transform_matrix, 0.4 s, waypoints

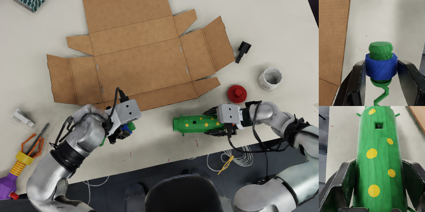R 239 -141 51, 17 82 -55, 98 -20 1, 50. L 271 86 86, -4 -39 -92, -98 -18 11, 34. Camera 76 37 933, 27 -6 -96, -23 -97 0
right matrix: 0.106 0.979 0.173 0.239 0.535 -0.203 0.820 -0.141 0.838 0.005 -0.545 0.051; gripper: 0.050
left matrix: 0.206 -0.978 -0.036 0.271 -0.904 -0.176 -0.390 0.086 0.375 0.113 -0.920 0.086; gripper: 0.034

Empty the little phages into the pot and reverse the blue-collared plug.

right matrix: 0.206 0.869 0.450 0.235 0.387 -0.495 0.778 -0.234 0.899 0.014 -0.438 0.070; gripper: 0.008
left matrix: 0.532 -0.847 0.021 0.299 -0.518 -0.345 -0.782 0.093 0.670 0.405 -0.622 0.126; gripper: 0.000
